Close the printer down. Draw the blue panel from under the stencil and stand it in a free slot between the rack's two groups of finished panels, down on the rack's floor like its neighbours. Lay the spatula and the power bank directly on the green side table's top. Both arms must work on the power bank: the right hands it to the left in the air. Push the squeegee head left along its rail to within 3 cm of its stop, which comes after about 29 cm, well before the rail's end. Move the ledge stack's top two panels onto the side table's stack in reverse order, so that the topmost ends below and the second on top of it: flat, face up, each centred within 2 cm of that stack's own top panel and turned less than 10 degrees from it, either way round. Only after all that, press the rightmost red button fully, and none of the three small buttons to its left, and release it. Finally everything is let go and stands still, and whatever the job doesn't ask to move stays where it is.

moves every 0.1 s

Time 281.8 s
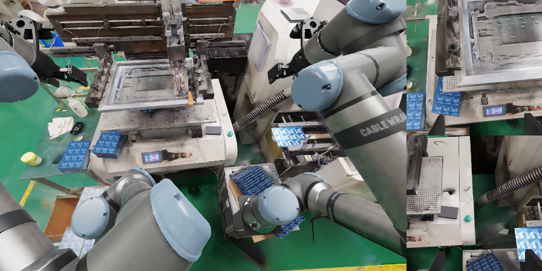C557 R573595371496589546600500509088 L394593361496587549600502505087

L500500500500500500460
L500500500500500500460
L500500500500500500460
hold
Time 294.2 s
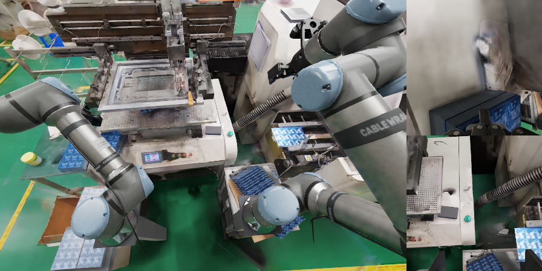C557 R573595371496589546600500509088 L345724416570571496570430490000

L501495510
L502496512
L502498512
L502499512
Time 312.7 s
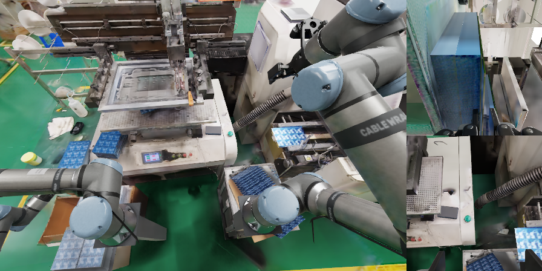C557 R573595371496589546600500509088 L302736342540500592500400500016

hold
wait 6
L503500495498500501500
L506500489497500501500
L509501484496500502500
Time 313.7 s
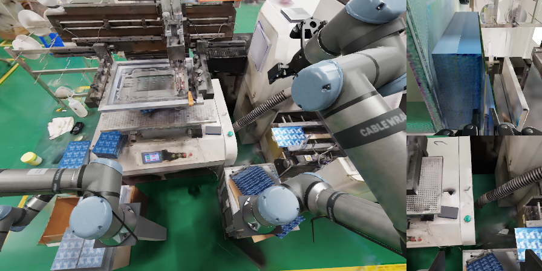C557 R573595371496589546600500509088 L303736342540501592500400501016

L510501480495500502500
L508501483496500502500
L506500488497500502484
L503500492498500501484
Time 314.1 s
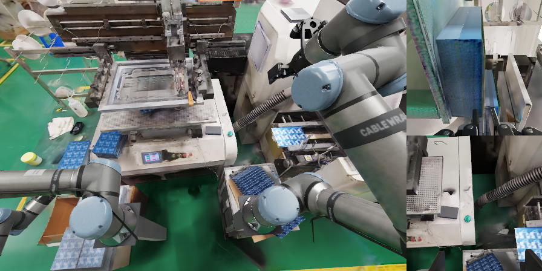C557 R573595371496589546600500509088 L305737338540504592501400504016

L501500496499500501484
L500500498
hold
hold
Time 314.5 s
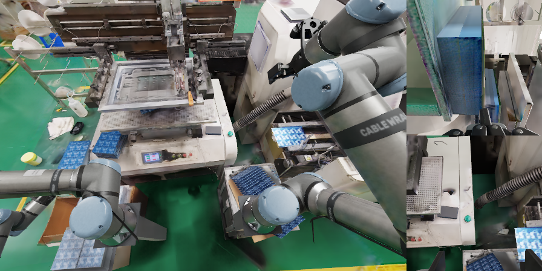C557 R573595371496589546600500509088 L305737337540505592502400505000

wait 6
L500500506498500500500
L499500512496500501500
L499501518495500502500
L499501522494500503500
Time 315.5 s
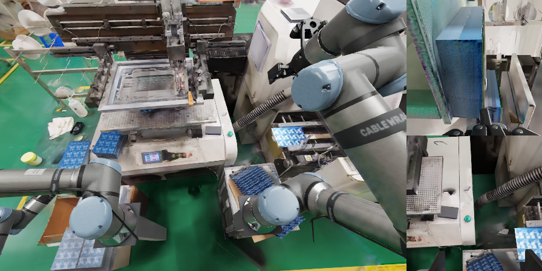C557 R573595371496589546600500509088 L305737339540508591503400507000

L499501523493500503500
L499500518494500503500
L499500513496500502500
L509480507494501503500
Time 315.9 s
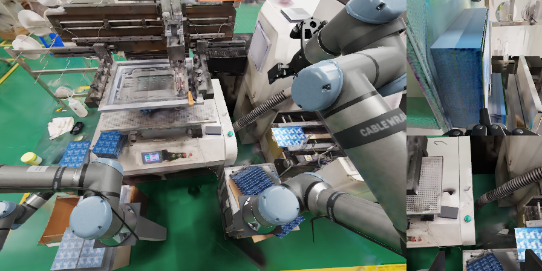C557 R573595371496589546600500509088 L304737343539513591505401512000

L518461502492503504500
L534447508487506507500
L547439515482509509500
L557436522478511511500
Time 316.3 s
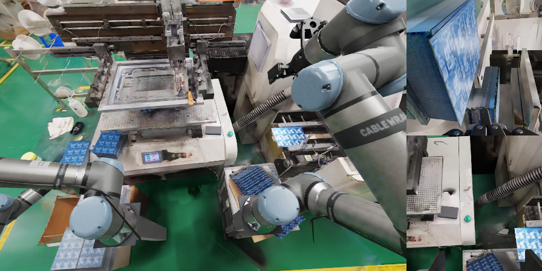C557 R573595371496589546600500509088 L311725345542524587511403521000

L547451519482509509500
L550451521481509510500
L536466515486507507500
L526477511491505505500
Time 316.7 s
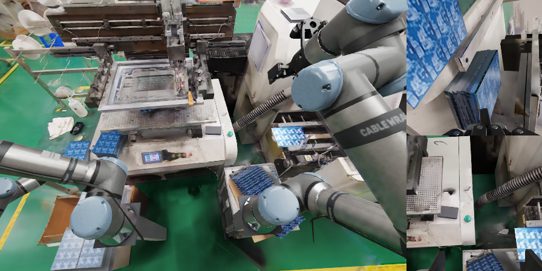C557 R573595371496589546600500509088 L322714350546540579520408535000

L515487507495503503500
L508494503497501502500
L504497502
L502499501
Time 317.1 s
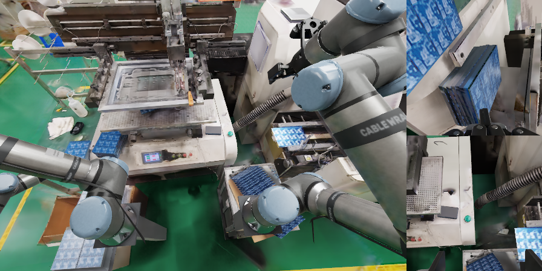C557 R573595371496589546600500509088 L325711351547544577523410537000

hold
hold
hold
hold
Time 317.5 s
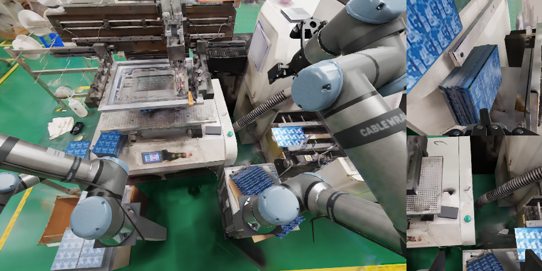C557 R573595371496589546600500509088 L325711351547544577523410538000

hold
L501502502
L506505509499500500500
L512510519497501501500
L521516530495501501500
L530519540493501502500
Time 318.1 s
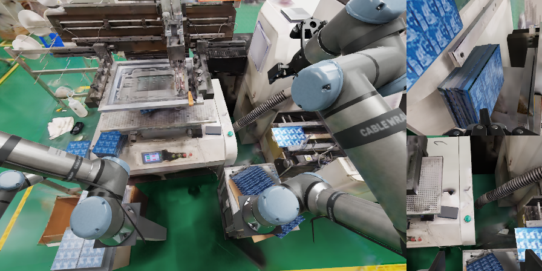C557 R573595371496589546600500509088 L327713355547546575524411540000

L538520548493500503500
L545519553493500504500
L550516554494500504500
L553512552495500504500
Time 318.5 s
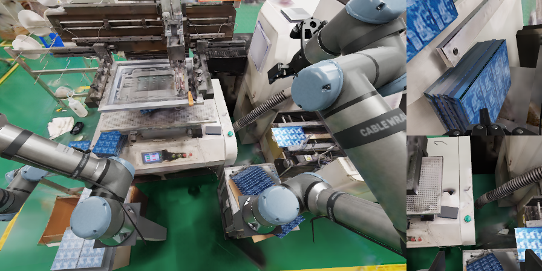C557 R573595371496589546600500509088 L337718367545552572527415545000

L552508547496500503500
L546505539497499503500
L536502529
L524501519
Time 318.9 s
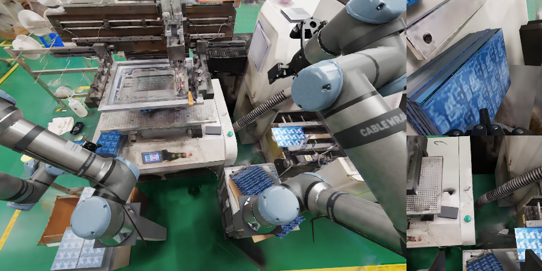C557 R573595371496589546600500509088 L348719377543556571529417547000

L515500511
L508500505
L504500502
L502501501
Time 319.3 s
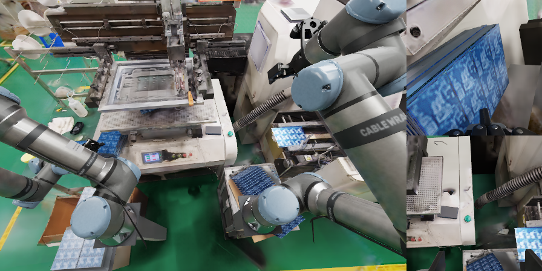C557 R573595371496589546600500509088 L351719379543556571529417548000

hold
hold
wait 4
L499501502500502500500
L496504507499507502500
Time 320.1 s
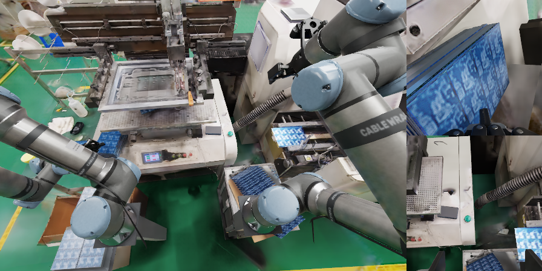C557 R573595371496589546600500509088 L351720379543556571529417548000

L493507515498513503500
L490509523498521505500
L489508532497528506500
L490504538498533507500
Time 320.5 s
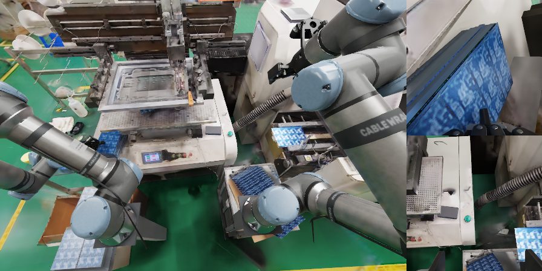C557 R573595371496589546600500509088 L349722384551559563539419544000

L493498541498536507500
L497493541499535506500
L500489536500532505500
L502489528500525503500
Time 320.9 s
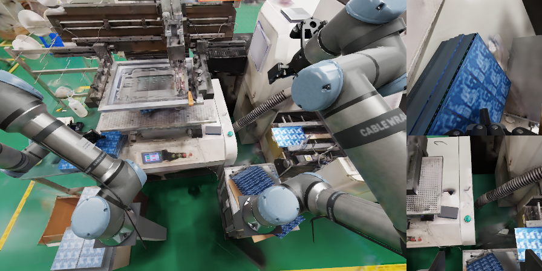C557 R573595371496589546600500509088 L348721394564562545554422532000

L502491519500517502500
L501494511500510501500
L501497506500505501500
L500498503
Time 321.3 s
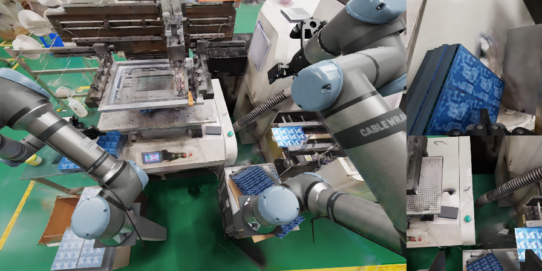C557 R573595371496589546600500509088 L348719397568563538558423525000

hold
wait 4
L498501502500502500500
L495504509499508502500
L492507519499516503500
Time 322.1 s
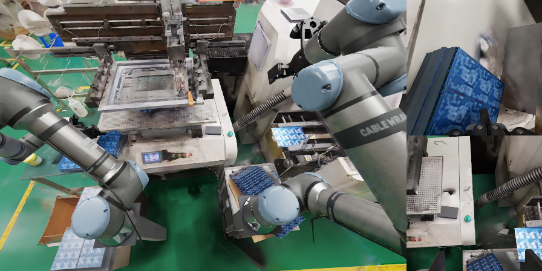C557 R573595371496589546600500509088 L347719398568564536560423524000

L490510530498525505500
L489510538498532506500
L491509543498537507500
L495506544498538506500
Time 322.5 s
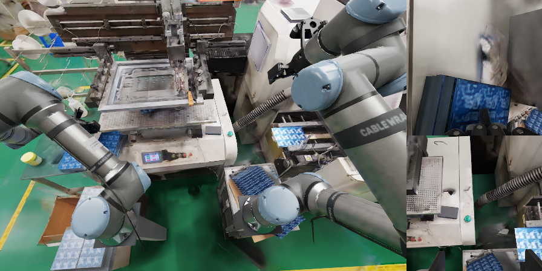C557 R573595371496589546600500509088 L345722407571568518567427509000

L499503539498536505500
L501501531499528504500
L502500520499519502500
L502500511500511501500
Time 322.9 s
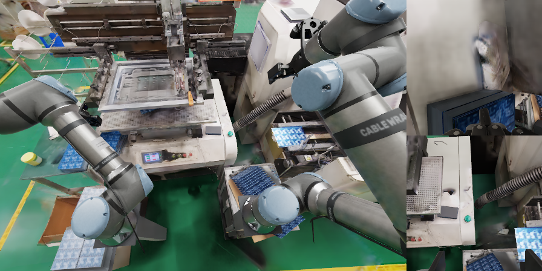C557 R573595371496589546600500509088 L345722415571570499570429493000

L502501506500506501500
L501501502
hold
hold
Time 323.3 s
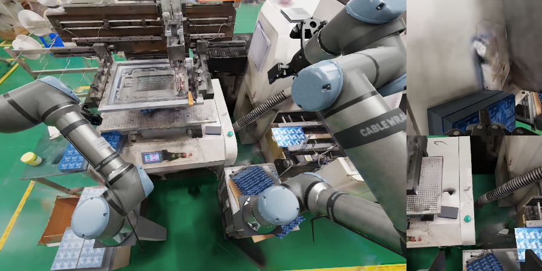C557 R573595371496589546600500509088 L345722416570571497570430490000

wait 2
L500502500
L500502500
L500503500
L500503500
L500504500
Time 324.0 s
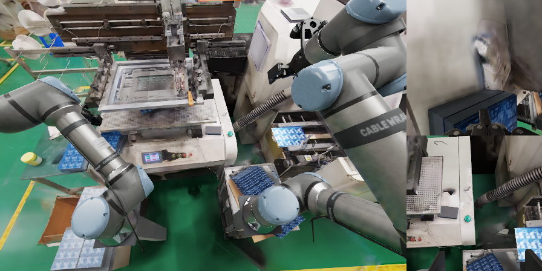C557 R573595371496589546600500509088 L345723416570571496570430490000

L500504500
L500504500
L500504500
L500504500
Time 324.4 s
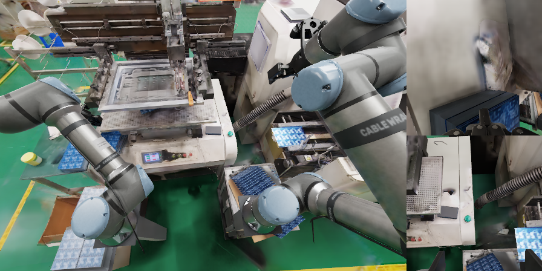C557 R573595371496589546600500509088 L345724416570571496570430490000

L500503500
L500502500
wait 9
L500498502
L500495503
L501495507
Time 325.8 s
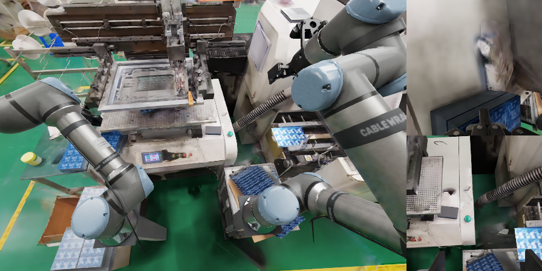C557 R573595371496589546600500509088 L345724416570571496571430490000

L502495510
L502496512
L502497512
L502498512
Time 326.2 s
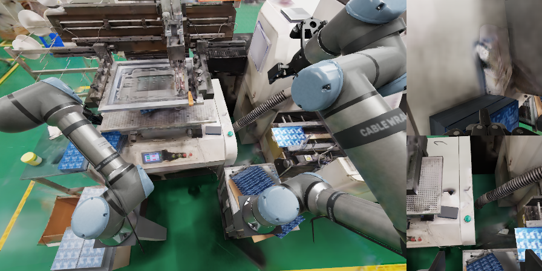C557 R573595371496589546600500509088 L345723418570571496571430490000

L501498511
L501499510
L501499509
L501499508
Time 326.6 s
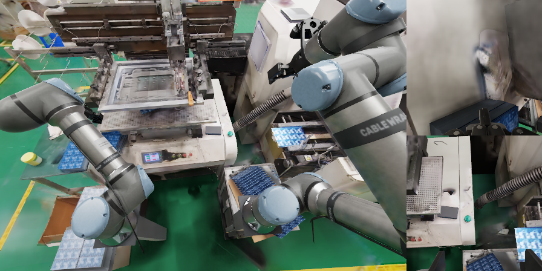C557 R573595371496589546600500509088 L345723421570571496571430490000

L501500506
L501501505
L501503503
L501503502
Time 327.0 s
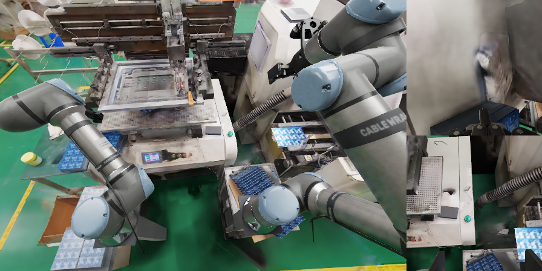C557 R573595371496589546600500509088 L346724422570571496570430490000

L500502501
L500502499
hold
L499501498
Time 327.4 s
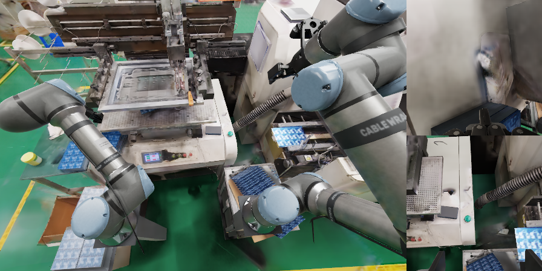C557 R573595371496589546600500509088 L346724422570571496571430490000

L500500497
L499500496
L499499496
L499499496
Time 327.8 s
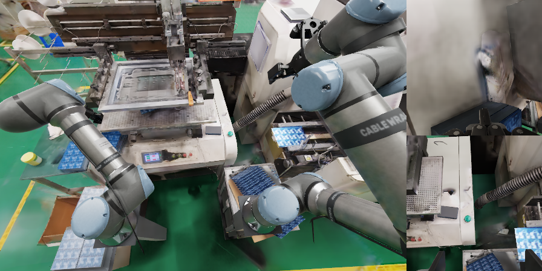C557 R573595371496589546600500509088 L346725421570571496570430490000

L499498496
L498497496
L498497496
L498497496
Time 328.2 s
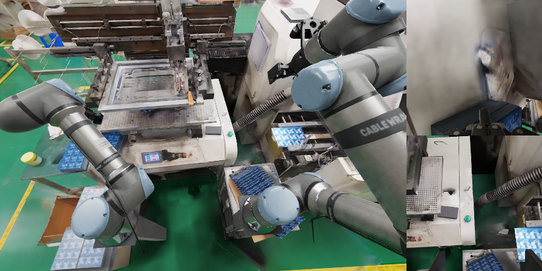C557 R573595371496589546600500509088 L346725420571571496570430490000

L498497497
L499497498
L499497499
L499497500
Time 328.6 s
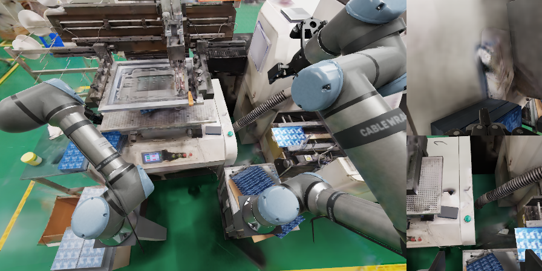C557 R573595371496589546600500509088 L346725420570571496570430490000

L499498500
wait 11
L500500499
L500500497
L500500496
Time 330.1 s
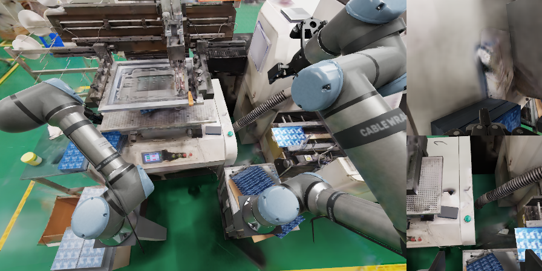C557 R573595371496589546600500509088 L345724420570571497570430490000

L499500494
L499499494
L498499494
L499499494
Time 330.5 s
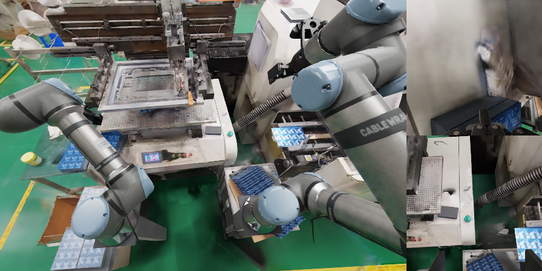C557 R573595371496589546600500509088 L345725418570571496570430490000

L499499494
L499499494
L499498494
L498498494
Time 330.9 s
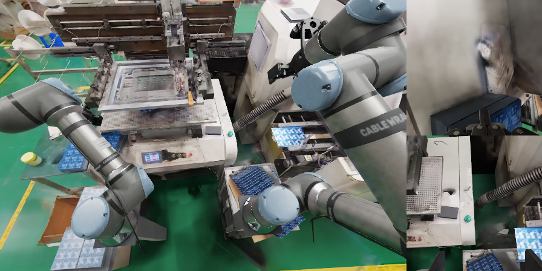C557 R573595371496589546600500509088 L345725417570571496570430490000

L498498494
L498499494
L499499494
L499499493
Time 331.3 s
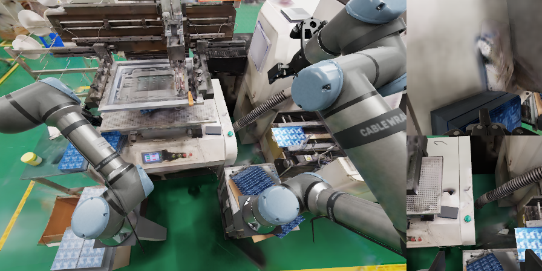C557 R573595371496589546600500509088 L345725416570571497570430490000

L499499493
L499499493
L499499493
L499499494
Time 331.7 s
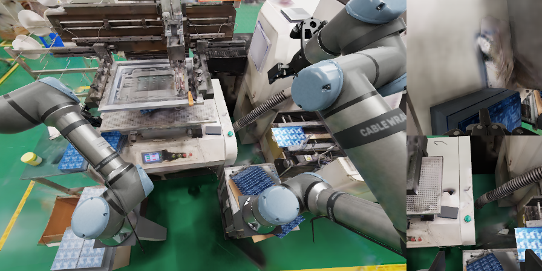C557 R573595371496589546600500509088 L345725414570571497570430490000

L499499494
L499499494
L498499494
L498499493
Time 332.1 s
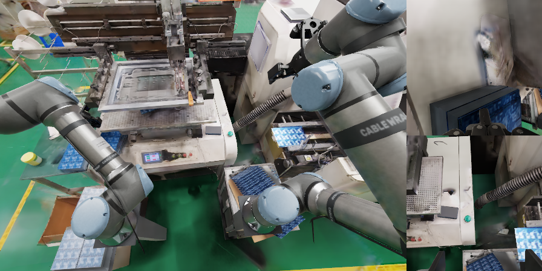C557 R573595371496589546600500509088 L345725413570571497570430490000

L498499493
L499499493
L499499493
L499499494
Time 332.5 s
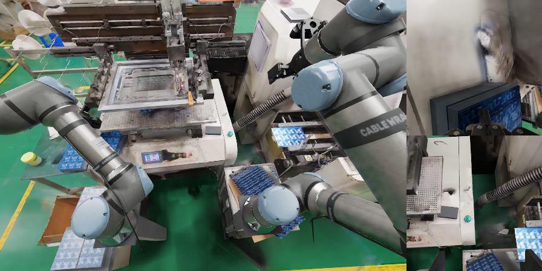C557 R573595371496589546600500509088 L344725411570571497570430490000

L499499494
L499499494
L499499494
L499499493
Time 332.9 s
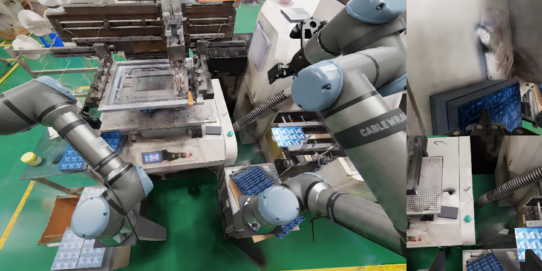C557 R573595371496589546600500509088 L344725410570571496570430490000

L499499493
L499490493
L499481492
L499482494
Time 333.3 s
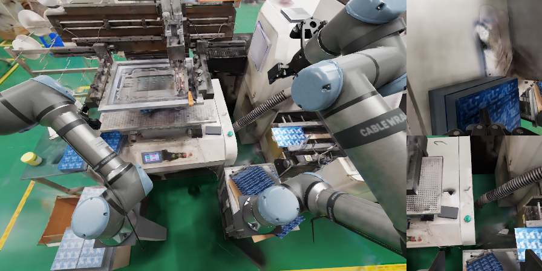C557 R573595371496589546600500509088 L344723408570571497570430490000

L499485496
L499490497
L500494498
L500496499
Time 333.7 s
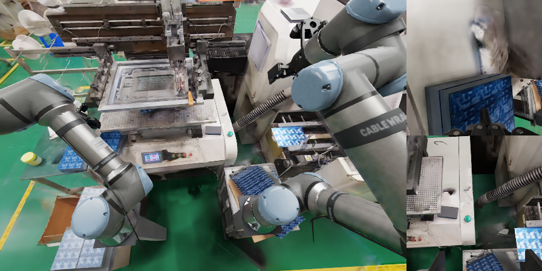C557 R573595371496589546600500509088 L344720408570571497570430490000

L500498499
hold
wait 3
L499501497500498499500
L496503487500494497500
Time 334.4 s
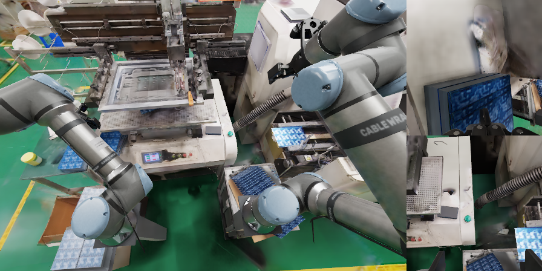C557 R573595371496589546600500509088 L344720407571571497570429491000

L493505473501488494500
L490507457501480491500
L489508441502472487500
L491507428503464484500
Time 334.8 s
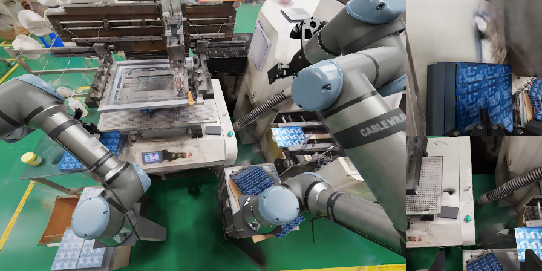C557 R573595371496589546600500509088 L342721398575566508566425500000

L496504419505458482500
L502499416506454481500
L509493417507451480500
L515487423508450481500
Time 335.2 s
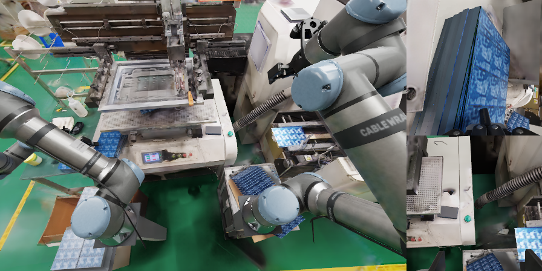C557 R573595371496589546600500509088 L341722377576553539550415518000

L519482432508451482500
L521479443508454483500
L520477454508459485500
L518478466507466488500
